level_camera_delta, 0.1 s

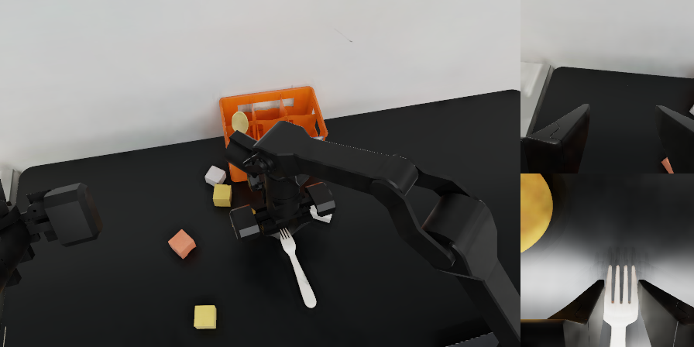R 46 715 276, 6 98 -18, 95 0 33, 19. L -284 433 204, -21 61 76, 96 -1 27, 45. Camera 740, 0 87 50, 100 0 0

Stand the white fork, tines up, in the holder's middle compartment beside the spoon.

R501486500502500500494 L500500500500500500501
